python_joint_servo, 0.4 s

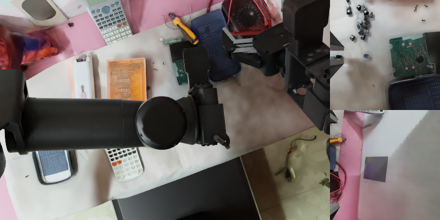R joints 21 -10 -10 -161 -20 79 -2, 364 -234 224, 82 10 -56, 14 -99 3, 107. L joints -70 6 -114 -103 150 -5 73, 222 -104 40, 0 -1 -100, -21 -98 1, 14. Camera 219 -35 765, 6 -1 -100, -31 -95 -1
right.servo_j([0.359, -0.179, -0.183, -2.810, -0.348, 1.384, -0.027])
right.gripper.move(0.107)
left.servo_j([-1.221, 0.109, -1.987, -1.799, 2.620, -0.087, 1.273])
left.gripper.move(0.014)

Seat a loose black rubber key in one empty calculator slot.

left.servo_j([-1.178, 0.102, -1.972, -1.755, 2.588, -0.059, 1.277])
left.gripper.move(0.013)
